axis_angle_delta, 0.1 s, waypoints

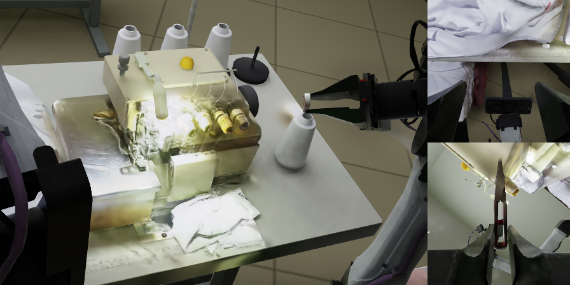R 288 -267 234, 51 71 -48, -76 12 -64, 17. L 273 254 317, 48 0 -88, 0 -100 1, 87. Camera -223 226 714, 63 -42 -66, -37 -90 22

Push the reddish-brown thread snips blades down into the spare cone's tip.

right position: 3.7 -3.2 0.8; rotation: 0.66 0.46 -0.59 22.9; gripper: 0.0
left position: 0.0 0.0 0.0
